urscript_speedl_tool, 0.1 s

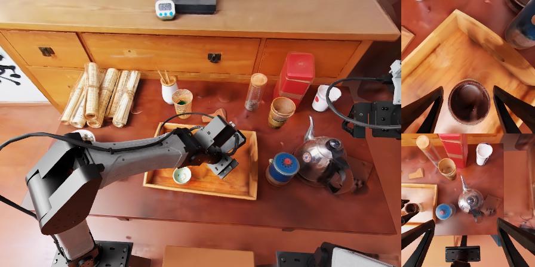R 364 398 266, 2 88 47, 100 1 -6, 98. L 67 639 307, 42 86 30, 59 0 -81, 79. Camera 709, -1 85 53, 100 1 0

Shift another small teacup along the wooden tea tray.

speedl(in_tool([0.000, 0.000, 0.000, 0.00, 0.00, 0.00]), a=5) # right
rq_move(0) # right
speedl(in_tool([0.019, -0.001, -0.010, 0.00, 0.00, 0.00]), a=5) # left
rq_move(46) # left
